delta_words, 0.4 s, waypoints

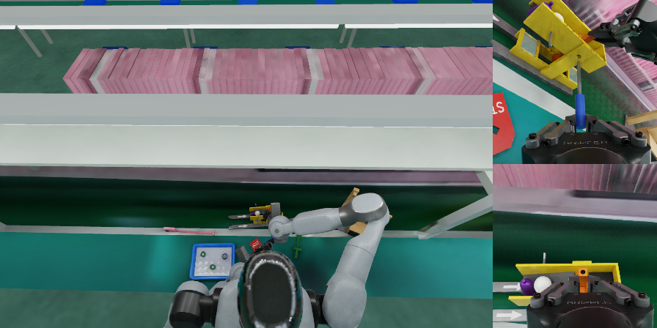R 103 1244 569, -6 78 62, 100 1 8, 12. L 115 1284 427, 53 51 68, 65 -76 6, 14. Camera 1383, -1 82 57, 100 2 0

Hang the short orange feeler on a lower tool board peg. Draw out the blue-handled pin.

R right 0 close 12 L up 2 tipaway 0 close 14
